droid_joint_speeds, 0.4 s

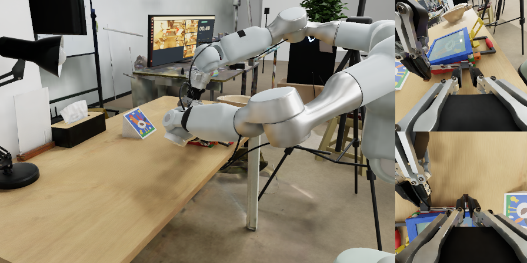R joints 36 85 -90 50 54 -29 -45, 682 61 51, 24 27 -93, 97 -1 25, 11. L joints -4 -48 51 -65 -41 -12 54, 591 53 33, 14 -85 -50, -97 0 -26, 17. Camera 121 1120 484, 40 -86 -33, -91 -42 0

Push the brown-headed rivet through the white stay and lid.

[0.00, 0.01, -0.01, -0.02, -0.01, 0.03, -0.02, 1.00, 0.00, -0.01, 0.00, 0.01, 0.00, 0.00, 0.01, 0.96]
